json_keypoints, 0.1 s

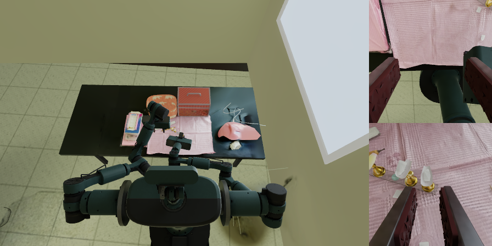R 470 -18 52, 69 -14 -71, -21 -98 0, 16. L 451 122 186, 0 -2 -100, -4 -100 2, 50. Camera -102 -40 1308, 48 0 -88, 1 -100 0
{"right": {"points": [386.8, -1.0, 137.2, 473.5, -0.7, 52.3, 466.0, -36.0, 52.2]}, "left": {"points": [450.5, 123.8, 305.9, 449.3, 86.8, 186.6, 452.4, 156.8, 185.4]}}

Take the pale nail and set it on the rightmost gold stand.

{"right": {"points": [367.0, 3.8, 160.9, 457.4, 20.8, 76.1, 442.7, -48.1, 75.9]}, "left": {"points": [450.6, 123.7, 306.2, 449.5, 86.6, 186.8, 452.5, 156.9, 185.6]}}
